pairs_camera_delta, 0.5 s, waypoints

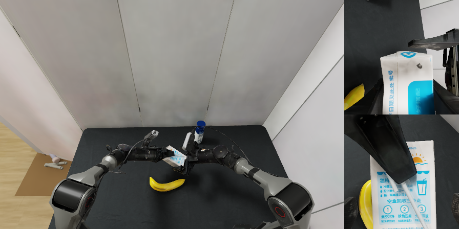R 29 203 823, -74 21 64, 33 -71 62, 100. L -13 190 829, 85 15 51, 52 -43 -74, 40. Camera 948, 1 -64 -76

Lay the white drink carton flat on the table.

R: position x=+0 y=+0 z=+0 rotation rx=+0.1 ry=+0.1 rz=+0.0 | L: position x=+2 y=-5 z=-6 rotation rx=-0.1 ry=+0.9 rz=-0.9 grip=-40
